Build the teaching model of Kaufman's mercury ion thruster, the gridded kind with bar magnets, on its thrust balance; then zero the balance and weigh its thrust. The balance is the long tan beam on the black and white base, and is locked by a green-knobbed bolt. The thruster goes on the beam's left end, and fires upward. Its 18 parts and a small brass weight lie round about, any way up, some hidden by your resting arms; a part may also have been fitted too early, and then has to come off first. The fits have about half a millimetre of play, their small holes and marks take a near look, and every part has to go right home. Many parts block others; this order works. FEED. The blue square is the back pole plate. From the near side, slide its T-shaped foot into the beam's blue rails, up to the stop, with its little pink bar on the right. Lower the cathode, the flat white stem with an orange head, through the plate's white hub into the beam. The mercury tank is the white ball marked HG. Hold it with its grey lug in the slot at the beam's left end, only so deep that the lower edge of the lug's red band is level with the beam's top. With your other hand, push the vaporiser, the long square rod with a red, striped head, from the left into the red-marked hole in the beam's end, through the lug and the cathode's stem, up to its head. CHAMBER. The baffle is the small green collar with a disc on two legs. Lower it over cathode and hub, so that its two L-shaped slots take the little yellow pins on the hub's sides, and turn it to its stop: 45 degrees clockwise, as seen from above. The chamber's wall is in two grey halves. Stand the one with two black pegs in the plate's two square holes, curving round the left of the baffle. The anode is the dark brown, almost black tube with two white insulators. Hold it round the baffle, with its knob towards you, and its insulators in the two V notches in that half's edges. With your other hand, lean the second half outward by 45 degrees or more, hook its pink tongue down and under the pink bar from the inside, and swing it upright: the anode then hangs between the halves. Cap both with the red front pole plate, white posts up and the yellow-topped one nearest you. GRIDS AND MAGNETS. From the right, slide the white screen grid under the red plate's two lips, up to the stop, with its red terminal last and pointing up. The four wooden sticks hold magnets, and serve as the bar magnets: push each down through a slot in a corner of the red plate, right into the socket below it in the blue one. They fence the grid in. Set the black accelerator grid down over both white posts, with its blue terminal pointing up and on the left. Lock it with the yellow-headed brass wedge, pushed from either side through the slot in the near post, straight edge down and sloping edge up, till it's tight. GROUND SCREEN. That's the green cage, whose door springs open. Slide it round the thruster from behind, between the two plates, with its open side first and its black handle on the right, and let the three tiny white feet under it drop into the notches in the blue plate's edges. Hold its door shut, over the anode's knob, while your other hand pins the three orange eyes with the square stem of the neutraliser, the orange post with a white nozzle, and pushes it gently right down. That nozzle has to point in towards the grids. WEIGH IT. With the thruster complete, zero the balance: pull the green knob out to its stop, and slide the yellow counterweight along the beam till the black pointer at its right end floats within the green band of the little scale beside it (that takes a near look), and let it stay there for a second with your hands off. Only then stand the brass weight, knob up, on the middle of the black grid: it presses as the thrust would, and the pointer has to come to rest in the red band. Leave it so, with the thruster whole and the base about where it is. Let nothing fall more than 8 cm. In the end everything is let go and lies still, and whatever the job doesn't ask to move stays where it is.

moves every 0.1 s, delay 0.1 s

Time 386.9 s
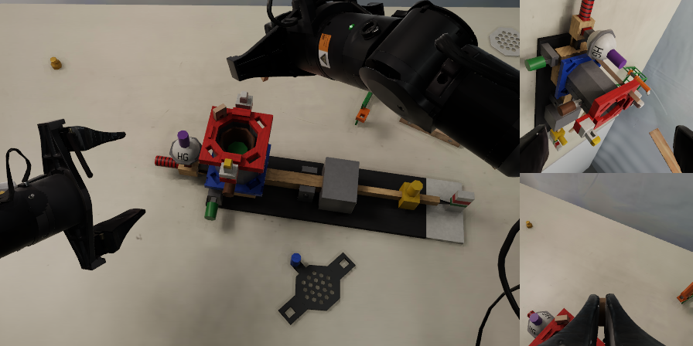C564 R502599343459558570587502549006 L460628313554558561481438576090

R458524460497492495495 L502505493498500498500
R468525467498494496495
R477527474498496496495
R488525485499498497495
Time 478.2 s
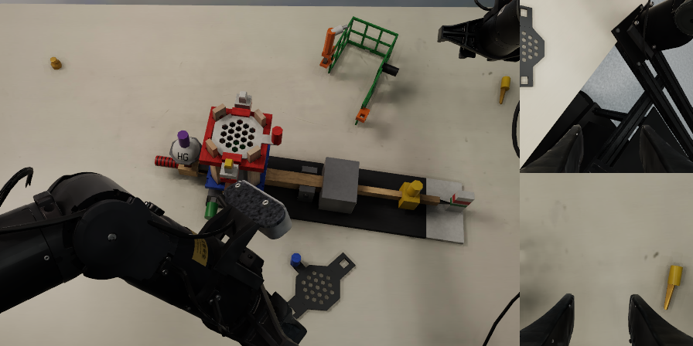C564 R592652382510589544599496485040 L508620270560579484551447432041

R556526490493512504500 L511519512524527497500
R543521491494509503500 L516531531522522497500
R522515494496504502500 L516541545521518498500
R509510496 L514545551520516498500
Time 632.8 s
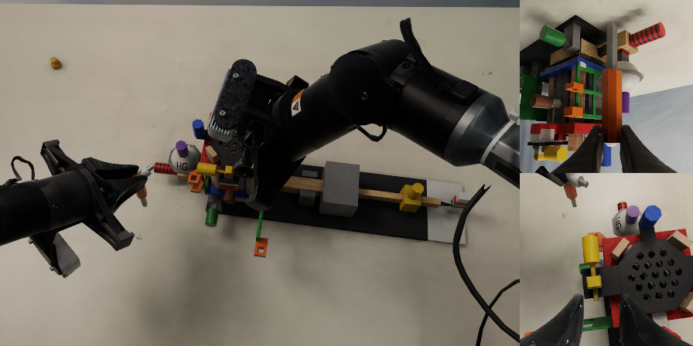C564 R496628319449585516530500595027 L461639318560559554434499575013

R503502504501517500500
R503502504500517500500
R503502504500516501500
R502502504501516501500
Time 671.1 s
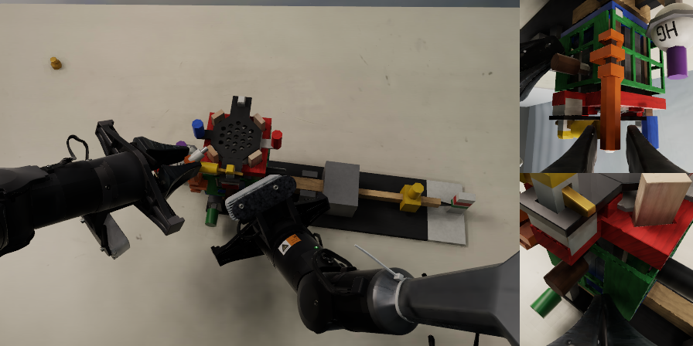C564 R497656318460555574587498549000 L478634321568553550440502580022

hold
L500498500
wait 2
L499498499
L498497498
L495496497
L493495495
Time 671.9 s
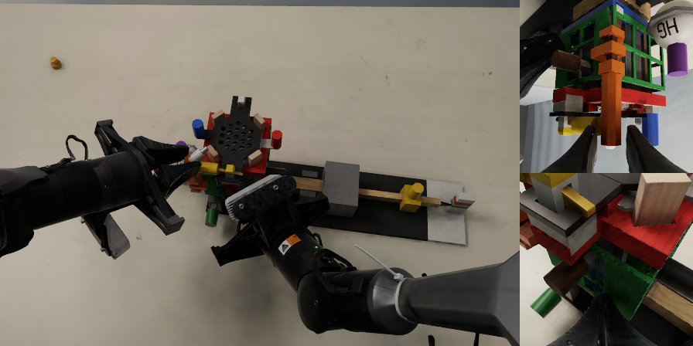C564 R497656318460555574587498549000 L478633321569553550440502580022

L489492491
L486490487
L483489484
L481489482
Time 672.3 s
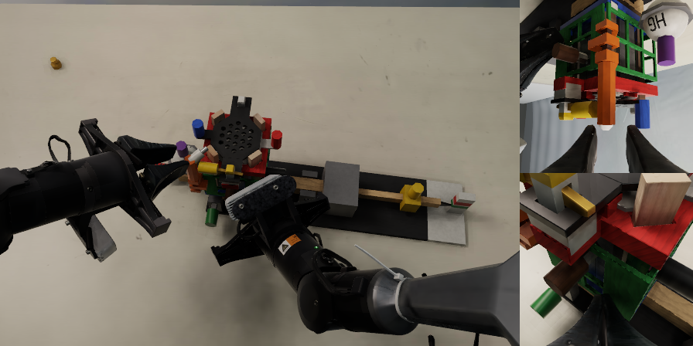C564 R497656318460555574587498549000 L474629319568552552439501579022

L484492483
L488494486
L493498490
L497501494
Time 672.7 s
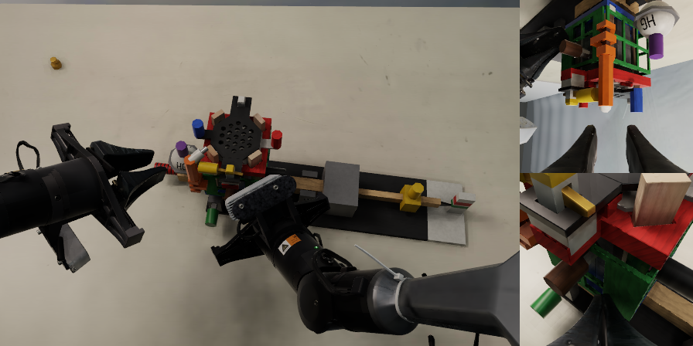C564 R497656318460555574587498549000 L469625315568552551439501580022

L499501496
L500502497
L500502498
L500502498
L500502498
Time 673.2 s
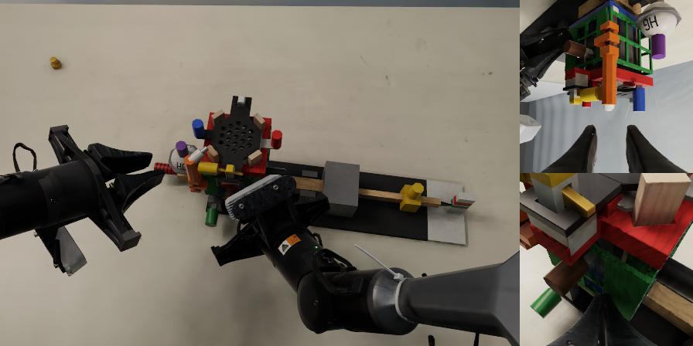C564 R497656318460555574587498549000 L469625314569552551440501580022

L500502499
L500501499
hold
hold
R501498497 L496501507504503506515
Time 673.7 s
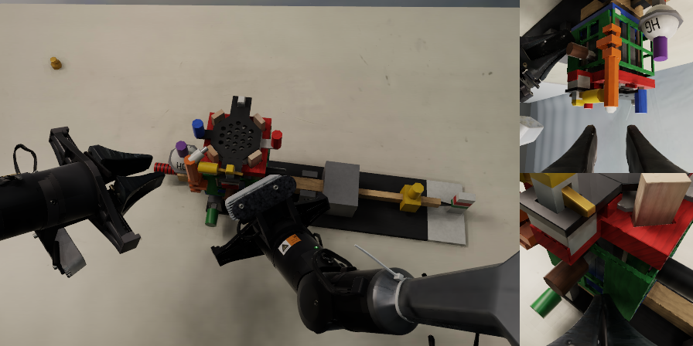C564 R497656318460555574587498549000 L469626313569552550441502580022

R502496493 L493501514507506510515
R505492487 L486502528514511519508
R509490481 L481502540520516526500
R511490477498499500500 L475505548523520532500
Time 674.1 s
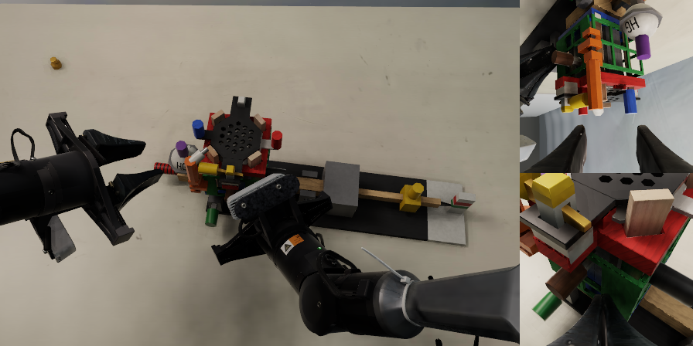C564 R498653318461553575588499547000 L466626318566557549448488585037

R510492474497498500500 L470508553524521535500
R505498476495501504527 L467509555524523536500
R500503478493504508527 L465511556523524536500
R494510483490509515517 L462514555522525536500
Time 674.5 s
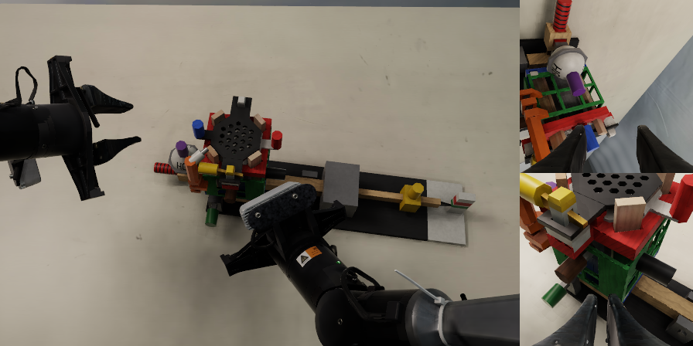C564 R500648312460552575589502545017 L457629334556568547481455587037

R489515487487513520500 L460515555521526536500
R485519489485515524500 L459517555520527536500
R481521489485514525500 L458518554519527536500
R479521489485513526500 L456521553517528536500
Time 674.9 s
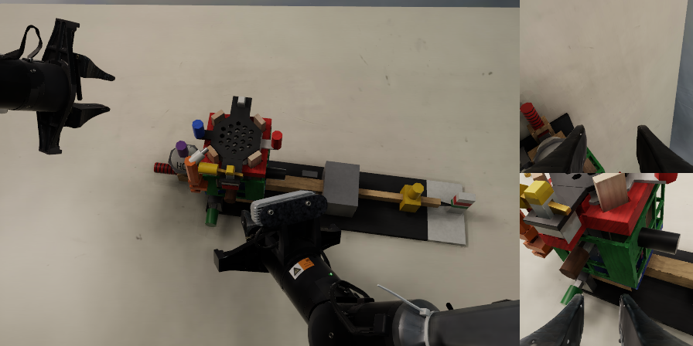C564 R498651310461553576592528527027 L444634351543577547527440575037

R479521488485513526500 L454522553516529537500
R479521488485513525500 L452523551515530537500
R480521487485512524500 L451524550514530537500
R483518488487509519500 L450525548513531536500
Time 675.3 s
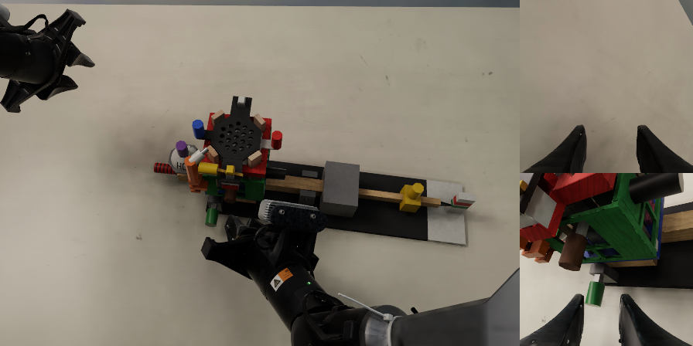C564 R492656309460552575582557504027 L430643366527584546571450550037

R487516488490506515500 L450526547511531536500
R491512490494502508500 L450526544510531535500
R493509491496499503500 L451526541508530535500
R495508491498498499500 L460520533507525529500
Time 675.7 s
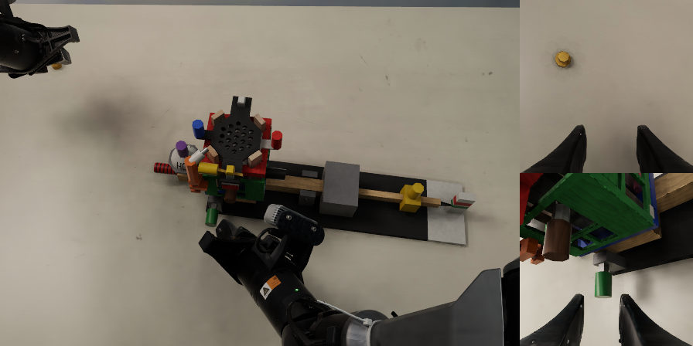C564 R489658308458552574571570490027 L414653380512588547596478516037

R496508491498497498500 L468514526505519523500
R496508491498497498500 L481505518504511513500
R497508492498497498500 L490499512504506507500
R498507493498498498500 L495496509504502504500
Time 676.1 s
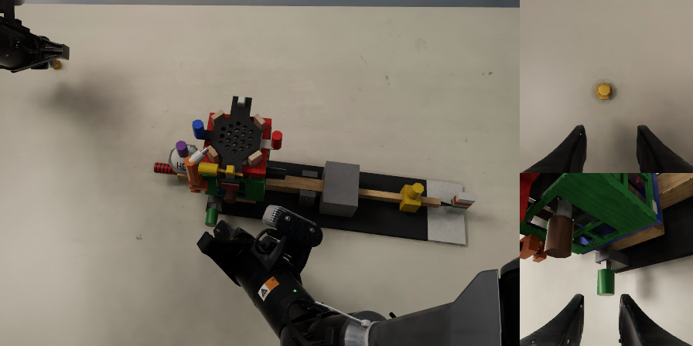C564 R489659307458552574570571491027 L406660385503588547600499495037

R499506494 L497495508504501502500
R499504496 L498495508504501502500
R500503498 L498496507503501502500
L499496506503500501500
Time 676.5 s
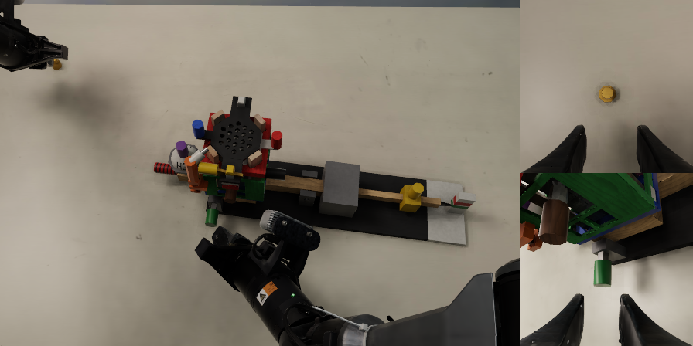C564 R488660306457554573571570491027 L405659386503588548600501493037

L499497504
L500499502
hold
hold
